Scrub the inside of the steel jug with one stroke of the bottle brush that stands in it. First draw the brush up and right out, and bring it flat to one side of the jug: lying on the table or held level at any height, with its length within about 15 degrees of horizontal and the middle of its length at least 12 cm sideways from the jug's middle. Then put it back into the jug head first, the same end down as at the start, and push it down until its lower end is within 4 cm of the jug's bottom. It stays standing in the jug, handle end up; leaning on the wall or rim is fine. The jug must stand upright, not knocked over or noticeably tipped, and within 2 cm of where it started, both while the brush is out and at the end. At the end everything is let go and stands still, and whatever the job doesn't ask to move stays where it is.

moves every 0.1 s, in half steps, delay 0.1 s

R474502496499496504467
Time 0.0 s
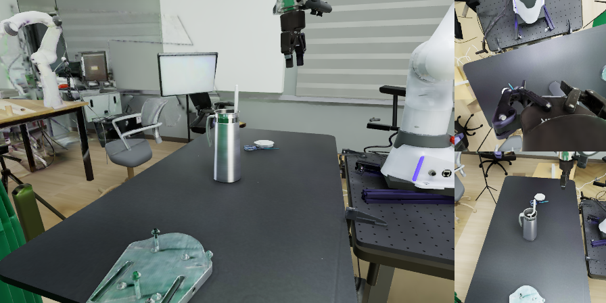C519 R557510485513599495444503417091e656421439

R449502494500490508467
R430504490500488510470
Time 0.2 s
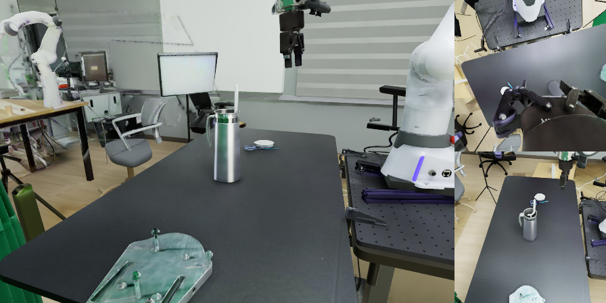C519 R554510485510599496446502416083e655421440

R428504491500488510480
R432500492499488513490
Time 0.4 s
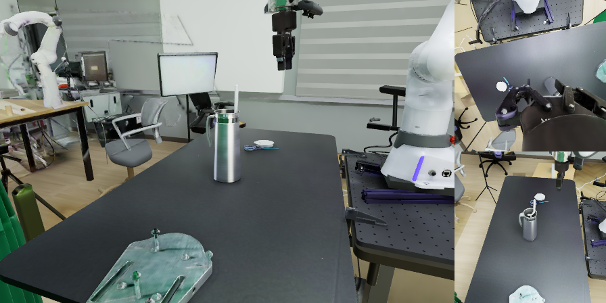C519 R547511484507600496450500413063e652421442

R435502493498488511500
R432502492498488511500
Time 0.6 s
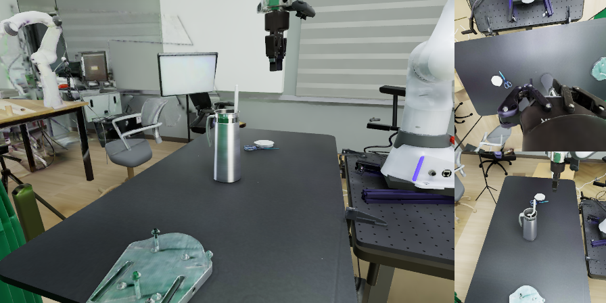C519 R540511483503600496454498411057e648420443

R432504492498488511500
R432504492499488513500
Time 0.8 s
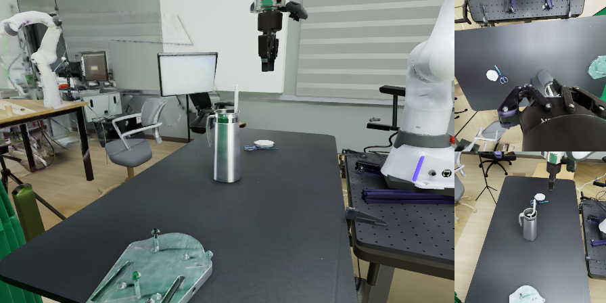C519 R532511482499600496459496409057e644420445

R434504491499488513500
R438504490500488510500
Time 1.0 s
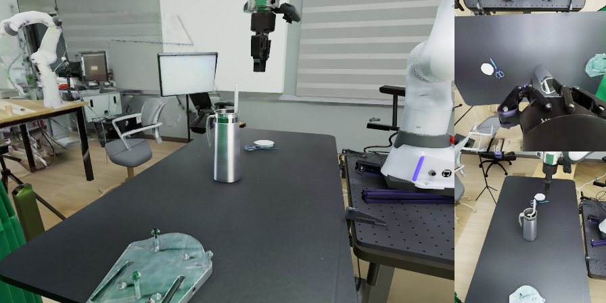C519 R526512481494600496463494407057e641420446

R460504495499492506500
R468504497499494506500
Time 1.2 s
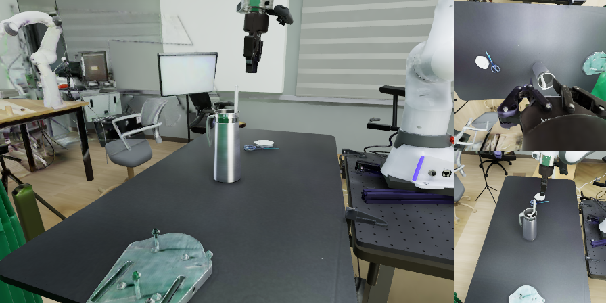C519 R520512481491600496467493406057e638420447

R470504497500492508500
R468508495500492508500
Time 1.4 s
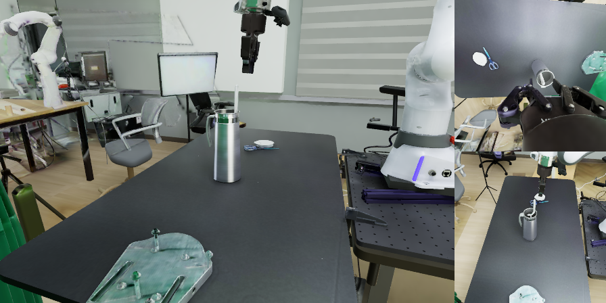C519 R517513480489599495470492405057e636420447

R474508496499494506500
R481504496
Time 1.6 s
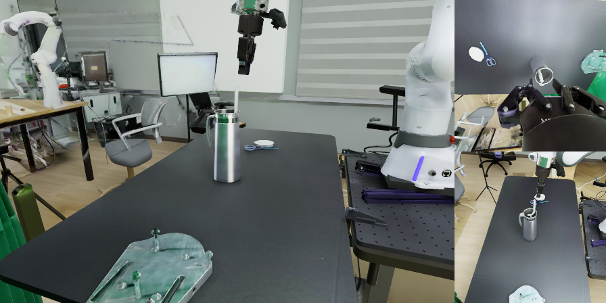C519 R514514480487599495472492404057e635420448

R483502496499496502500
R483502498499496504500
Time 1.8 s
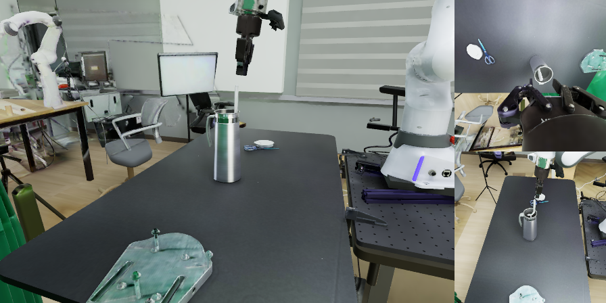C519 R512514480486599495474491404057e634420448

R483502498499496504500
R485502497499496504500
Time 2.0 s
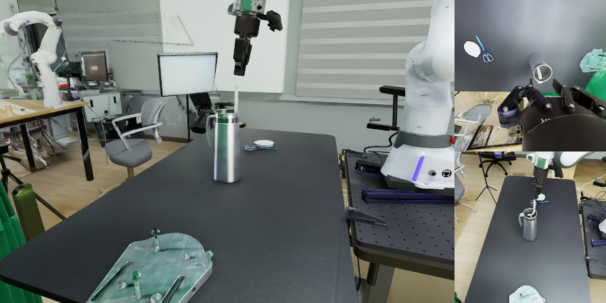C519 R510514479484599494475491404057e633420448

R487502497
R492502500
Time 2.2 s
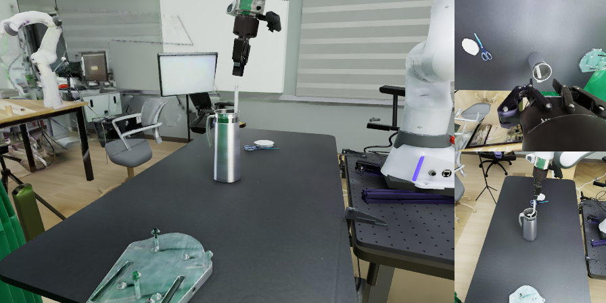C519 R509514479483598494477490403057e632420448

hold
hold
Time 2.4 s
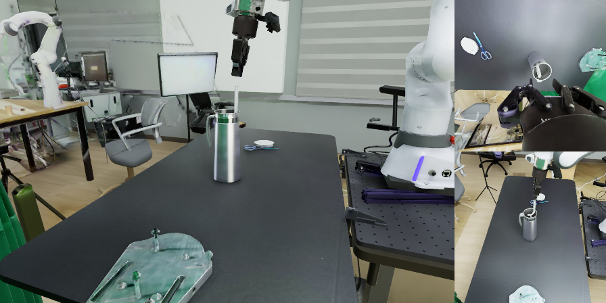C519 R509515479483598494477490403057e632420449

hold
R500518500500500500480
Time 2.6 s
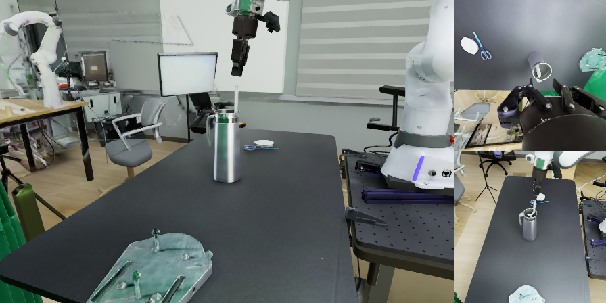C519 R509515479483598494477490403057e632420449

R500538502500500500480
R498552500500500500483
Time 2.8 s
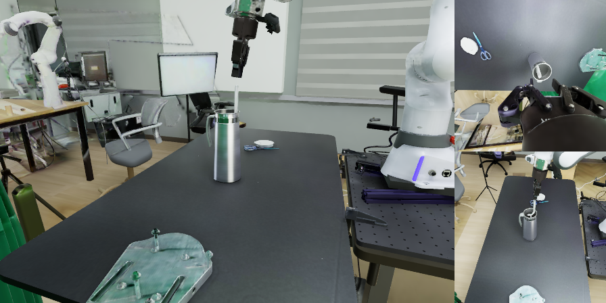C519 R509517479483598494477490403050e631420449

R498546499500500502493
R500532498
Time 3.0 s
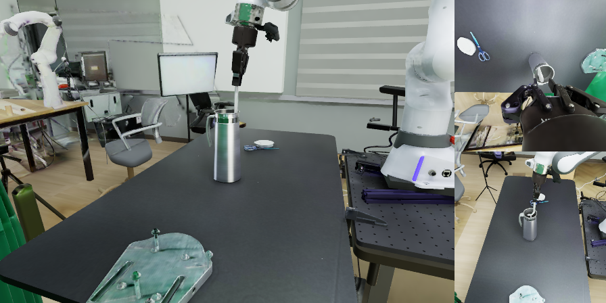C519 R509522479483598494477490403037e629421449

R501526498
R500522498
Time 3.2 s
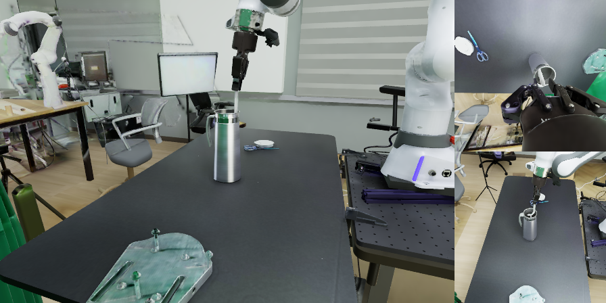C519 R509526479483598494477490403037e628421450

R498520499
R500516498
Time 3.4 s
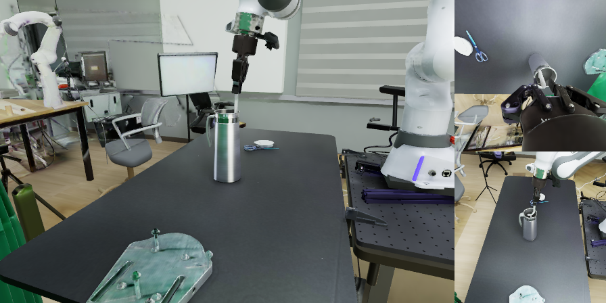C519 R508528479483598494477490403037e627421450

R500514498
R500514498
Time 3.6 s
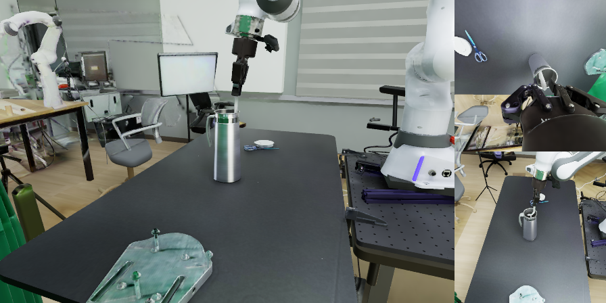C519 R508529479483598494477490403037e627421450

R500512498
R500510498500500500492
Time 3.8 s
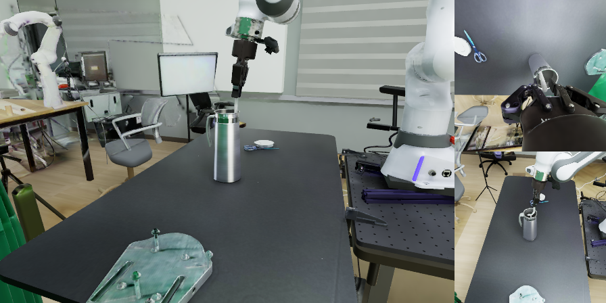C519 R508531479483598494477490403037e626421450

R500508498500500500492
R500506498500500500464
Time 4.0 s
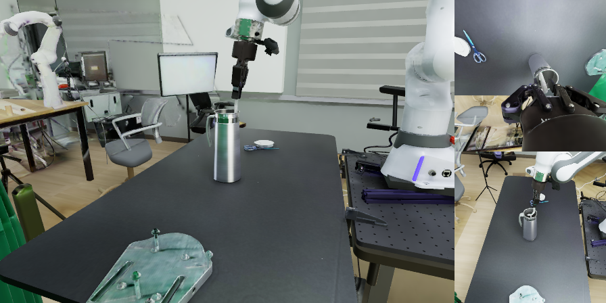C519 R508532479483598494477490403032e626421450

R500504498500500500471
R500500498500500500473
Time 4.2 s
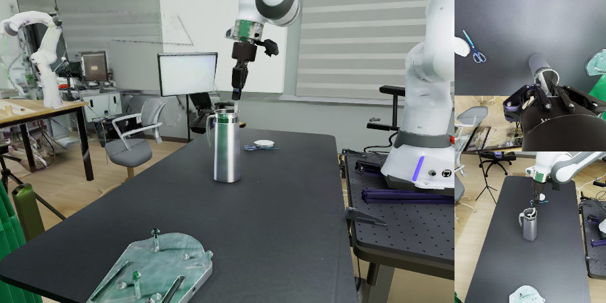C519 R508532478483598494477490403022e625421450

R500500500500500500483
R500500500500500500488
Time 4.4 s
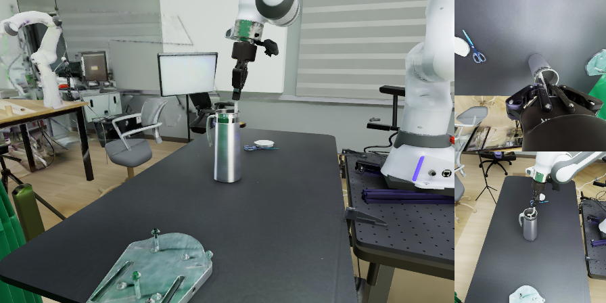C519 R508532478483598494477490403012e625421450

R500500500500500500488
R500500500500502500488
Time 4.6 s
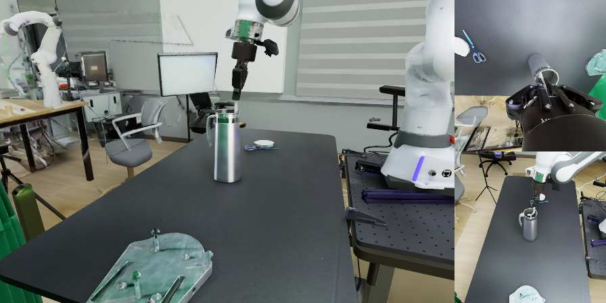C519 R508532478483598494477490403012e625421450

hold
hold
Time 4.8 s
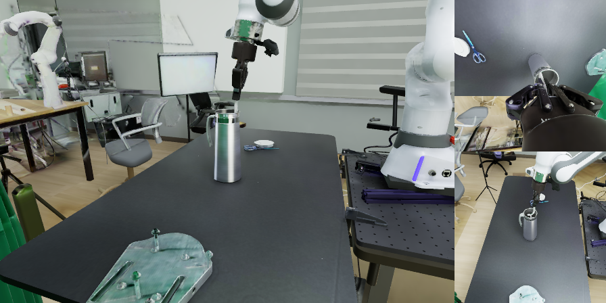C519 R508532478483598494476490403012e625421450

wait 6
R500480502
R500460502
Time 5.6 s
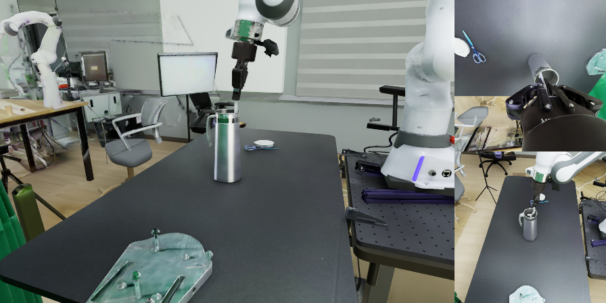C519 R508532478483598494476490403012e626421450

R503426503
R503410505
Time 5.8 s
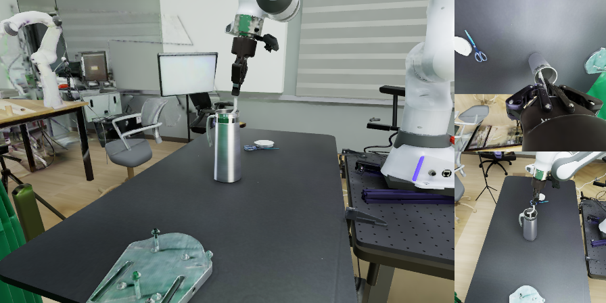C519 R508527479482598494476490403012e628421450

R501404506
R499408506
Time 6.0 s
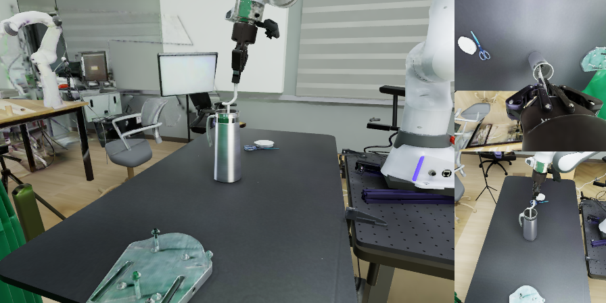C519 R508516479482598494476490403012e631420449

R499410506
R501408506
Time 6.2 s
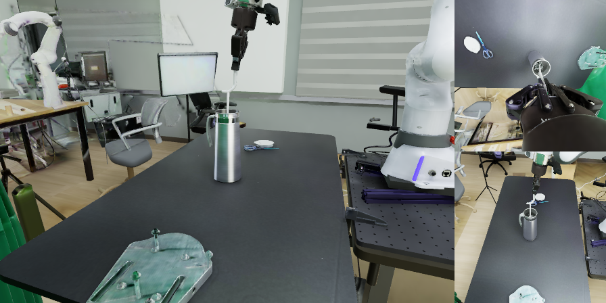C519 R508507480482598494476490403012e633420448

R501408506
R501408506
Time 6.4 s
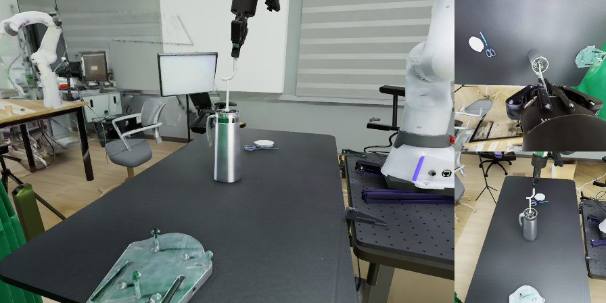C519 R507497481482598494476490403012e634420448

R500408508
R499406506
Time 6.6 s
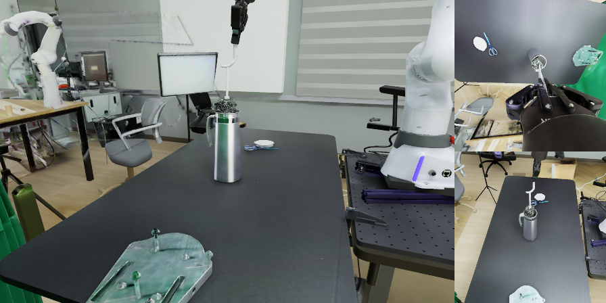C519 R507487481482598494476490403012e634420448

R499410506501498498490
R498416509505498497490
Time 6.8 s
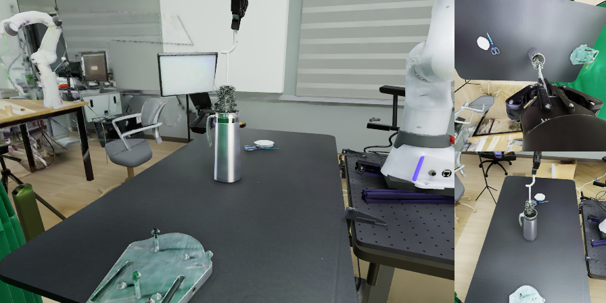C519 R507477482482598495476490403012e634420448

R499450515519500495490
R500482516533500492490
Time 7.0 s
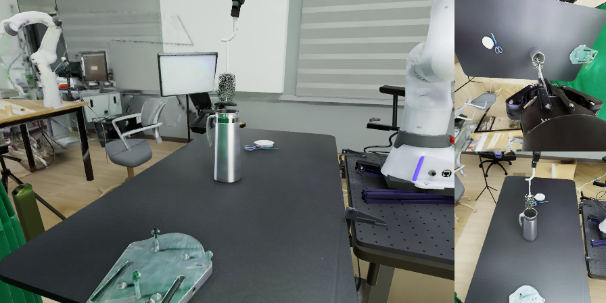C519 R507469484483599499477495403012e632420448

R497502515539500491490
R498496517537502493490
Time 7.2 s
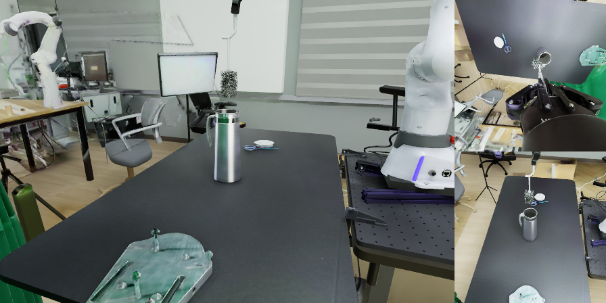C519 R507468485486598512477508403012e632420448

R501492520537502493490
R500494518537500493490
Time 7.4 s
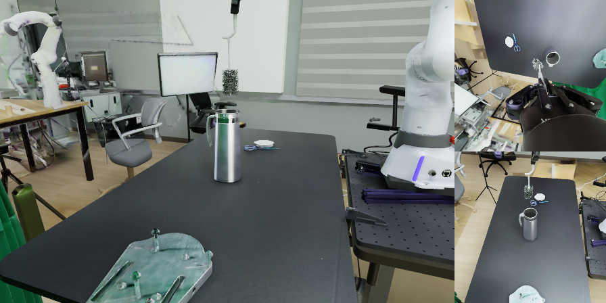C519 R507467487489596526477523405012e631420447

R500496518537500493490
R501496520537500493490
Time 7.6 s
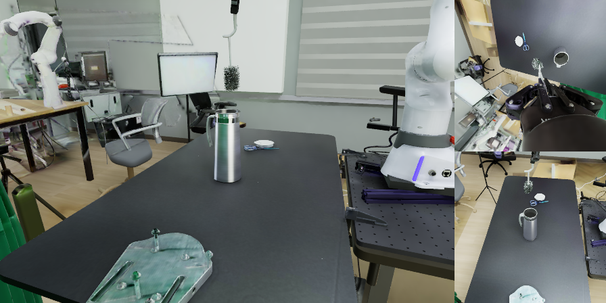C519 R507467489491592539478536410012e631420446

R500496518537500491490
R500496516537502491490
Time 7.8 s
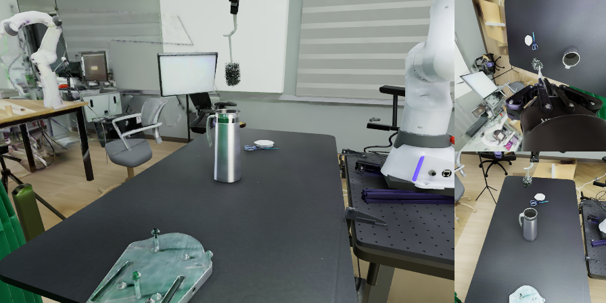C519 R507466491494585552479549416012e630420445

R498496519539502493490
R500496518539500493490
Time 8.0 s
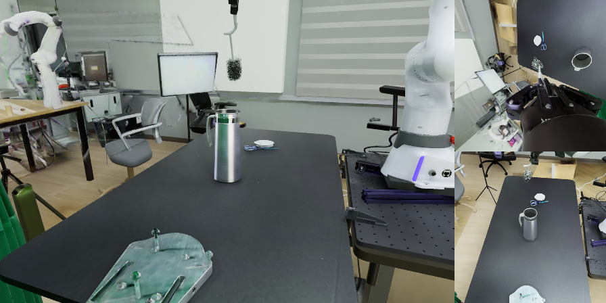C519 R507466493496577563481561424012e629421445

R502496518537500493490
R502494518537502493490
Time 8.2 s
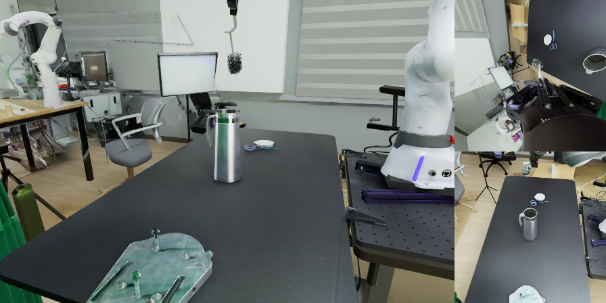C519 R507465495498567574483572433012e628421444

R500496518537502493490
R500498516537500493490
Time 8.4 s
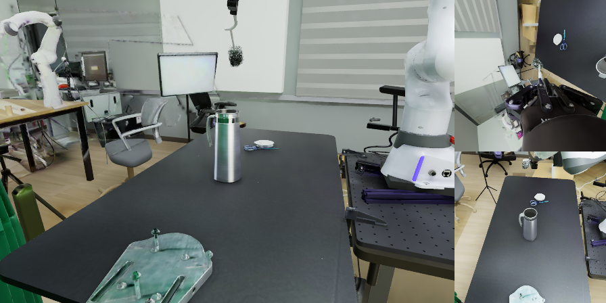C519 R507465497500557582485581444012e627421444

R500496518537500493490
R502494518539502493490
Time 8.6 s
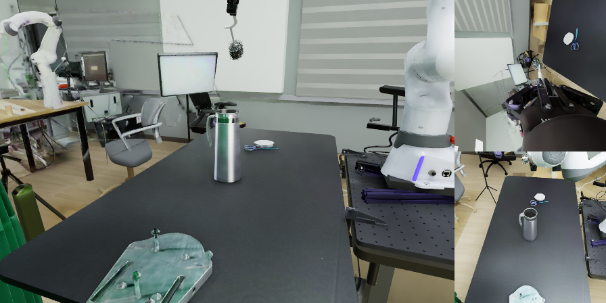C519 R507465499501545589487589456012e625421444

R500496510523502494490
R500498508520500497490
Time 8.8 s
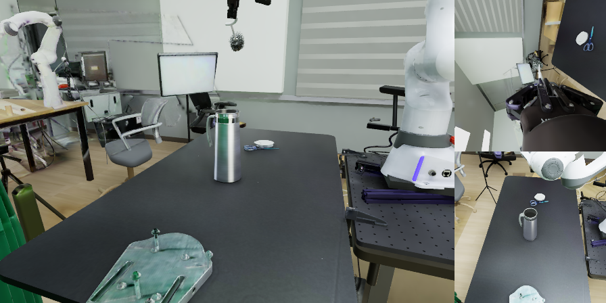C519 R507465501502533594489594468012e623422444

R503490514528500495490
R503498512526500496490
